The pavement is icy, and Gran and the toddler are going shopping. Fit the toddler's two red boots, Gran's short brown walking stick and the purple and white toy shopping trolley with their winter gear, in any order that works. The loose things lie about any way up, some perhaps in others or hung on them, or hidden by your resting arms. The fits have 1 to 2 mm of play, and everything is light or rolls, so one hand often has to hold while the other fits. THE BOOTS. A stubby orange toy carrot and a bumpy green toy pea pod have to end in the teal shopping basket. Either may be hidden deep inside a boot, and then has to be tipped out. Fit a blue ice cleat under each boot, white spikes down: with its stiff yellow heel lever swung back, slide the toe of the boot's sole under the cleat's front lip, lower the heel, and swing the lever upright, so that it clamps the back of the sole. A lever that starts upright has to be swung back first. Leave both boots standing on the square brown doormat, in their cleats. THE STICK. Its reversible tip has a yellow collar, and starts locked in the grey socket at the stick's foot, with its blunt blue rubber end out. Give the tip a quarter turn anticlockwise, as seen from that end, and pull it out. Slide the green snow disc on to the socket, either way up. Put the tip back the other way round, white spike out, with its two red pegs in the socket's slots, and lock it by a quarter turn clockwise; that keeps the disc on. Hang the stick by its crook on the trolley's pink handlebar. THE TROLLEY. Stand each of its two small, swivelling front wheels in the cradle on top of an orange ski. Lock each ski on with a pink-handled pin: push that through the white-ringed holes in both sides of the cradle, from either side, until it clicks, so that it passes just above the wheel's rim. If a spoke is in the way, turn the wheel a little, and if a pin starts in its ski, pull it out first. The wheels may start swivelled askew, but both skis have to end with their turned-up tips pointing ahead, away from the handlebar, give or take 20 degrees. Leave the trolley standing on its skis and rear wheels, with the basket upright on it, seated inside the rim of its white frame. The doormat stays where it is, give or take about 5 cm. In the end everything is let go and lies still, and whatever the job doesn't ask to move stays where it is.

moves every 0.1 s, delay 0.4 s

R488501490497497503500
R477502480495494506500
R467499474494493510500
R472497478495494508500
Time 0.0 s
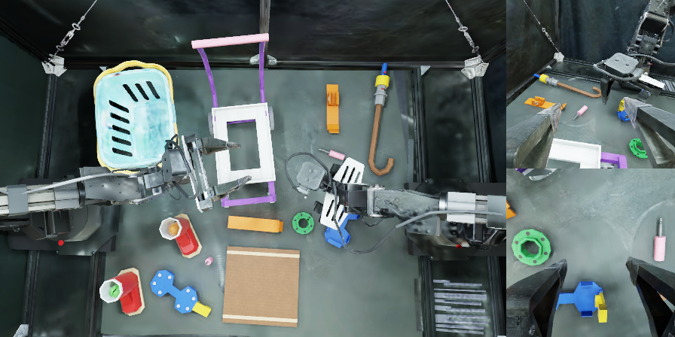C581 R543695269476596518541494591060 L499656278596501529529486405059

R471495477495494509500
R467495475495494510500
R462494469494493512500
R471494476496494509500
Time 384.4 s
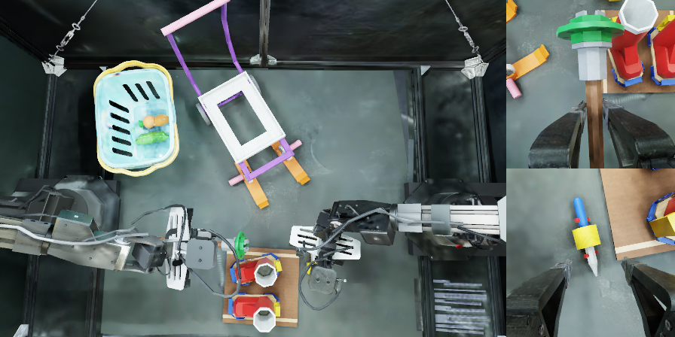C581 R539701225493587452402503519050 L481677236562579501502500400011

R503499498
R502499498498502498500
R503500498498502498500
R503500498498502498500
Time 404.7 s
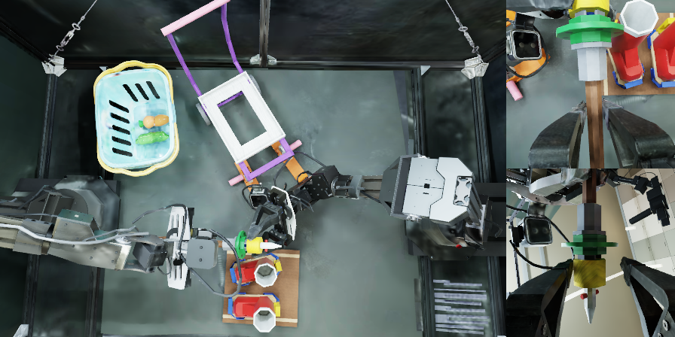C581 R501669235432457441518568429049 L482676237562578502502500400011

R510504508 L498502498
R519511516 L499501498
R520515521 L499487492501500501490
R518518520 L500475485501501503490
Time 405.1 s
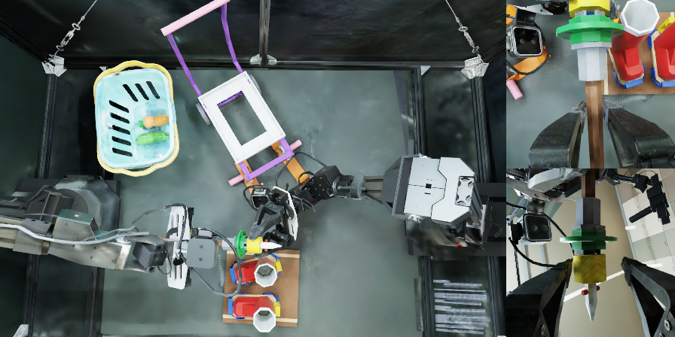C581 R502668234433456440518568429049 L481676237562579502503500400011

R517520515 L502465480501501503490
R512517510499500497500 L502472486
R506513505499500497500 L505470495506502503490
R502510501499500497500 L508465502511504504490
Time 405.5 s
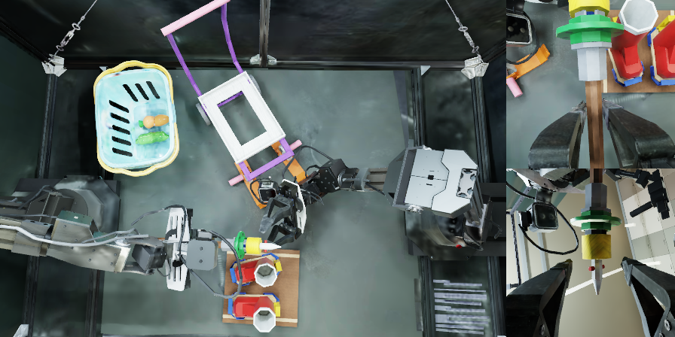C581 R508669240434455440516569430049 L481673234560580502503501400011

R500509500 L507472503510504503490
R500510500499500497500 L510483513513504504490
R500507500 L516488524517505505490
R500504500 L520491534520506506490
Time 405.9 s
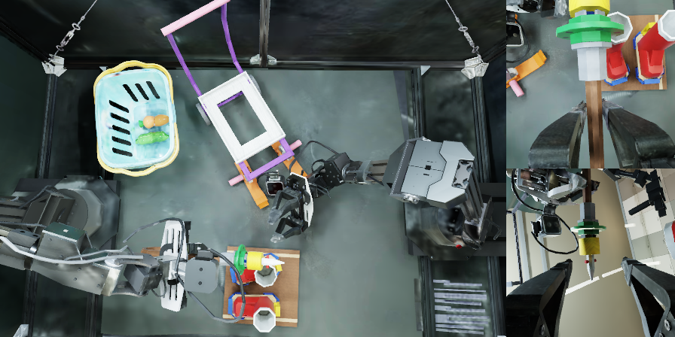C581 R511671243434455440516569430049 L482662232557582505500507400011

R500502500 L520493541520505507490
L514495531514502504490
L513497531513502504490
L514498535515503506490
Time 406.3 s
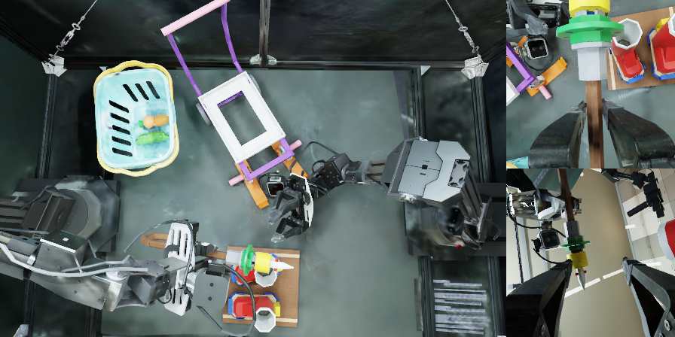C581 R511673243433456441518568429049 L487656237553583516490525404011

L512498532513502505490
L511498534513501506490
L512498537515503508490
L510498533512502506490
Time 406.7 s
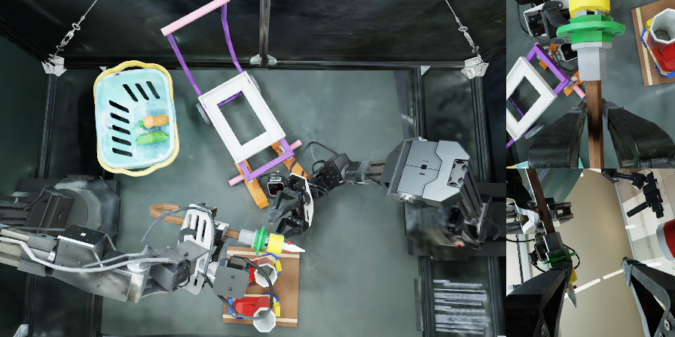C581 R511673243433456441518568429049 L492655248549582529482542411011

L509498536512501507490
L509497539514502508490
L507498533512501507490
L506497536512501508490
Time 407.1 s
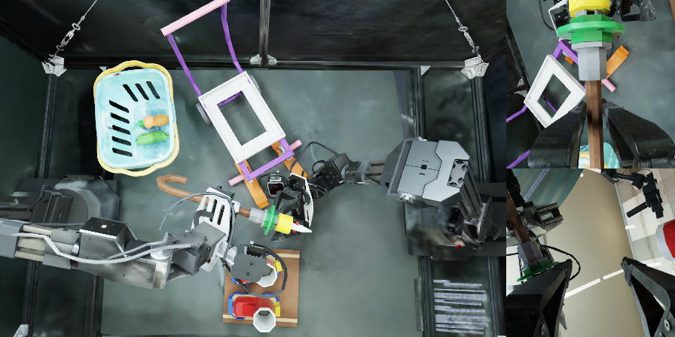C581 R511673243432456441518568429049 L495655259543581540475553419011

L506497540513501510490
L504497535511500508490
L503496537511500509490
L503496540513501511490
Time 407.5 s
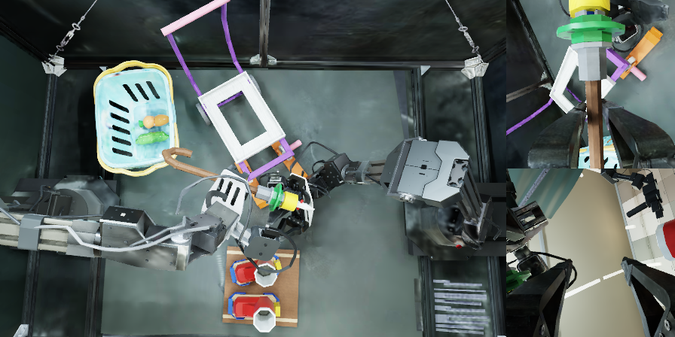C581 R511673243432456441518568429049 L498654270537578550466562429011

L502497535511500509490
L500495537511500510490
L499495540511501512490
L499495535509500510490
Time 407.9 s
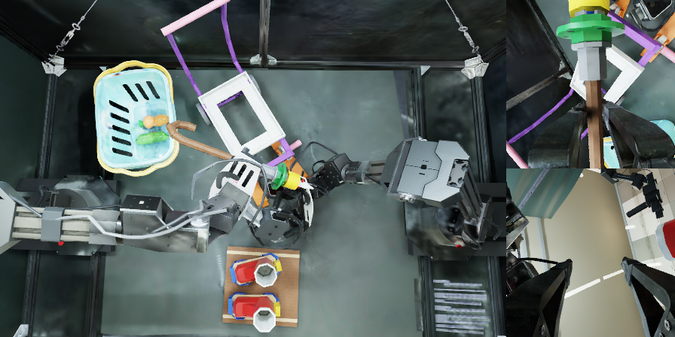C581 R511673243432456441518568429049 L500654282529575560455566440011

L497495537509499510490
L496494540511499513490
L496494533509499510490
L494494536509498512490
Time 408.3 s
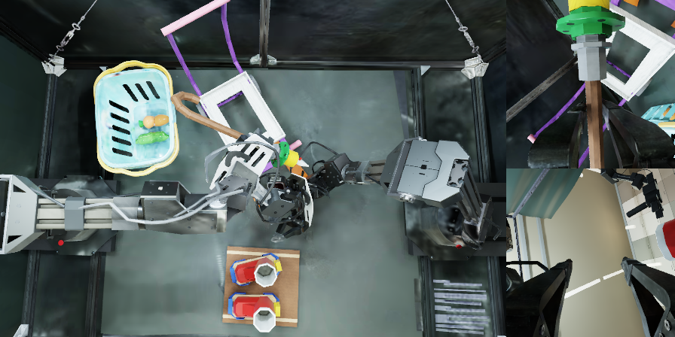C581 R511673243432456441518568429049 L501653293520571568445566449011

L493493540510499514490
L493494533508498511490
L490494536508497512490
L490493539508498515490
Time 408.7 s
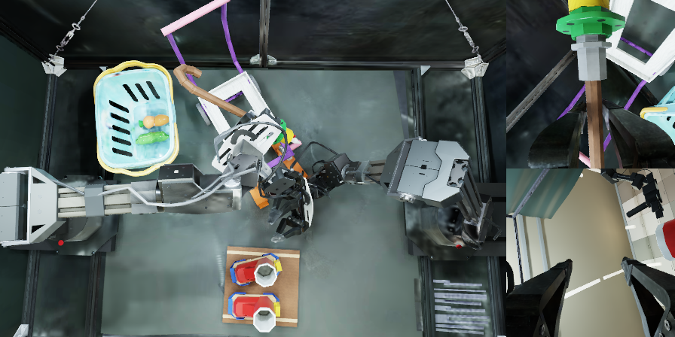C581 R511673242432456441518568429049 L500653304511565575434561456011

L491493532507498511490
L488492534507497512490
L487492537507497515490
L489494530506497512490
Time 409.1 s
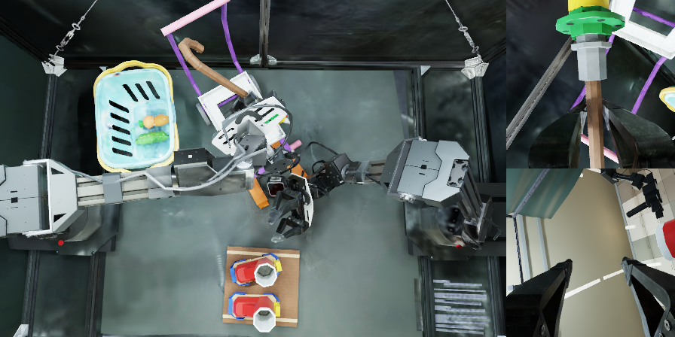C581 R511673242432456441518568429049 L499652316500559580424552462011

L485493532506496513490
L483493535506496517490
L486493527505496512490
L482495528504495512490
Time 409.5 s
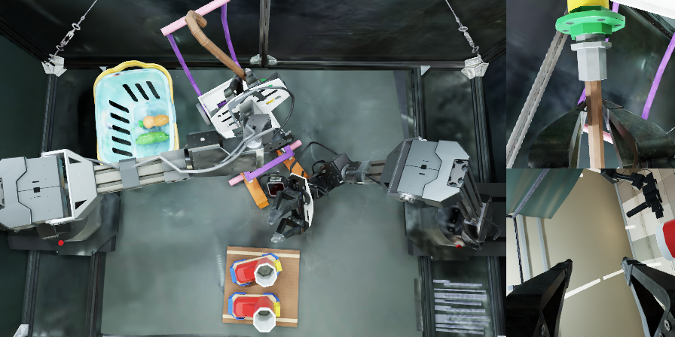C581 R511673242432456441518568429049 L496652327489553584417541463011

L480496530505494516490
L474501529504492520490
L470504527503490520490
L472510512502490515490
